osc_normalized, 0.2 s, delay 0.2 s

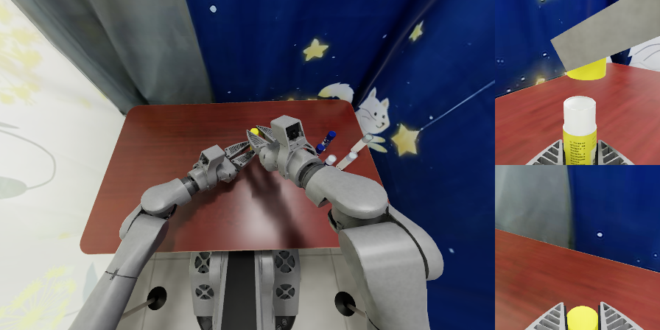R 440 -50 144, 78 42 -47, 48 -88 -1, 24. L 443 -47 55, 64 -72 -26, -75 -67 -1, 23. Base. Camera 128 -35 563, 43 2 -90, -1 -100 -2

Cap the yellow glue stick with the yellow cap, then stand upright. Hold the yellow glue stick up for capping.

[0.002, 0.001, -0.013, 0.000, 0.000, 0.000, 1.00, 0.000, 0.000, 0.000, 0.000, 0.000, 0.000, 1.00, 0.000, 0.000, 0.000]
